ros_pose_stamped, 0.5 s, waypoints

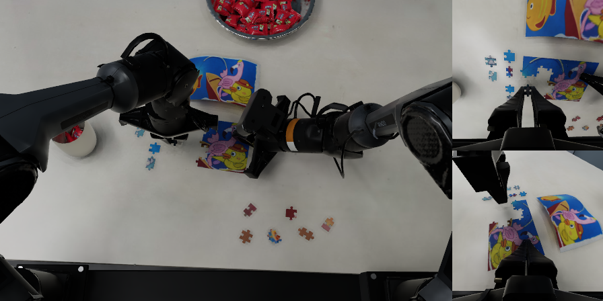R 294 -26 13, 27 67 -69, 92 -38 -1, 0. L 279 96 36, -1 -1 -100, -4 -100 1, 13. Camera -1 -4 704, 36 1 -93, 2 -100 0
right_pose: {position: {x: 0.2940, y: -0.0263, z: 0.0128}, orientation: {x: -0.766, y: -0.509, z: -0.324, w: 0.222}}
right_gripper: {position: 0.0000}
left_pose: {position: {x: 0.2791, y: 0.0955, z: 0.0355}, orientation: {x: 1.000, y: -0.020, z: -0.006, w: 0.005}}
left_gripper: {position: 0.0132}

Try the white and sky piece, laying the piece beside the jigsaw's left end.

right_pose: {position: {x: 0.2921, y: -0.0299, z: 0.0080}, orientation: {x: -0.770, y: -0.510, z: -0.315, w: 0.217}}
left_pose: {position: {x: 0.2880, y: 0.0930, z: 0.0206}, orientation: {x: 0.998, y: -0.062, z: -0.005, w: -0.002}}
left_gripper: {position: 0.0000}
